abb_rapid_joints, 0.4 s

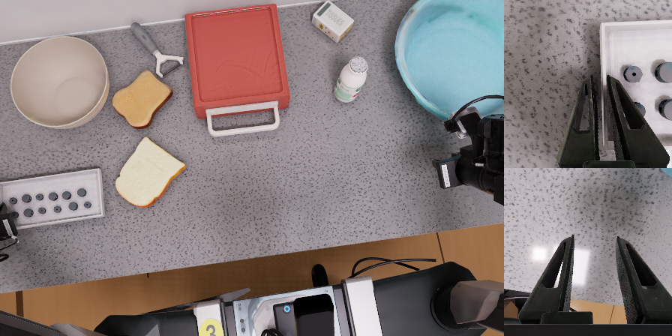R joints -5 81 -42 20 7 -12, 262 -332 127, 42 6 -91, 15 -99 0, 33. L joints 46 112 -38 -20 -30 37, 309 535 39, 65 1 -76, 0 -100 -1, 14. Camera 109 54 987, 22 -3 -98, -15 -99 0
T_ROB_R: MoveAbsJ [-5.5,81.4,-41.5,19.5,7.1,-11.7], vmax, fine, tool0;
T_ROB_R: g_MoveTo 32.5;
T_ROB_L: MoveAbsJ [45.8,112.4,-38.3,-19.8,-30.5,36.9], vmax, fine, tool0;
T_ROB_L: g_MoveTo 13.6;

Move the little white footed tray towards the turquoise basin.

T_ROB_R: g_MoveTo 32.3;
T_ROB_L: MoveAbsJ [45.6,112.6,-37.2,-21.4,-30.1,36.3], vmax, fine, tool0;
T_ROB_L: g_MoveTo 0.0;
